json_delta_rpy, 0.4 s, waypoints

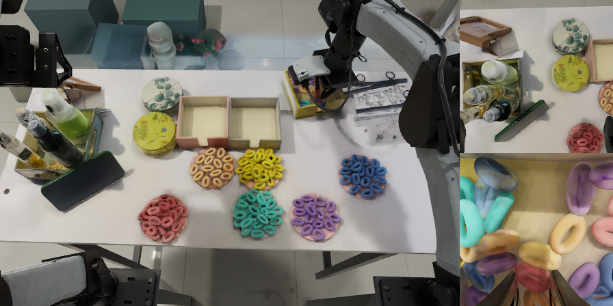R 464 -143 24, -6 12 -99, 95 31 -2, 24. L 273 352 325, 49 -1 -87, -1 -100 0, 98. Camera -23 52 679, 43 4 -90, 3 -100 -2

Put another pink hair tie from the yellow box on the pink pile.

{"right": {"position": {"x": 1.0, "y": 1.6, "z": 70.9}, "rotation": {"roll": 1.5, "pitch": -6.3, "yaw": -6.5}, "grip": 0.21}, "left": {"position": {"x": 0.1, "y": -0.1, "z": 0.3}, "rotation": {"roll": 0.0, "pitch": -0.1, "yaw": 0.0}}}
